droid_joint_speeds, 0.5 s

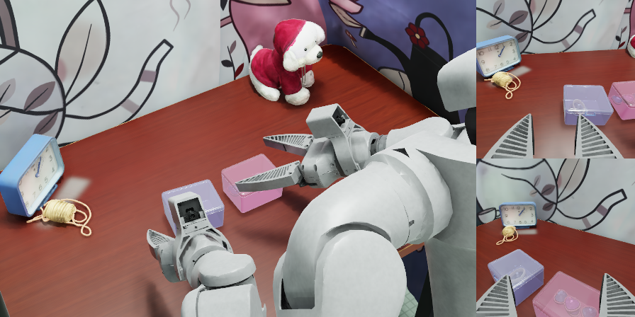R joints -102 -15 -10 -151 1 -51 15, 309 -38 106, 77 46 -44, 51 -86 0, 118. L joints 120 38 -12 -160 -51 44 28, 258 173 107, 81 -20 -55, -23 -97 3, 59. Base. Camera -455 547 1004, 60 -43 -68, -58 -81 0

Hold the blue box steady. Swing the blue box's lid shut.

[-0.12, -0.02, 0.06, -0.03, 0.01, 0.12, 0.02, 0.01, 0.00, 0.02, 0.00, 0.01, -0.02, -0.02, 0.02, 0.50, 0.000, 0.000, 0.000]
